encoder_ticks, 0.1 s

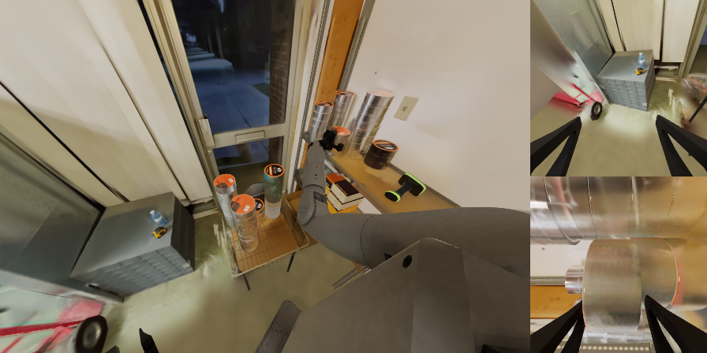R joints -35 -16 -64 66 -63 35 -5, 391 -966 126, -17 -98 0, 0 0 -100, 69. L joints -30 15 0 -133 -4 35 0, 444 249 37, 93 0 -38, -11 -95 -28, 89. Torso joints -135. Base. Head -51 43. Camera 180 -6 601, 46 -56 -68, -77 -63 -1
1651,1868,1319,2793,1335,2445,1986,69,1706,2215,2048,537,2001,2450,2050,89,-135,0,0,2048,1473,2541

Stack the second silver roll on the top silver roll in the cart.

1653,1879,1322,2825,1341,2443,1968,62,1706,2215,2048,537,2001,2450,2050,89,-135,0,0,2048,1474,2541
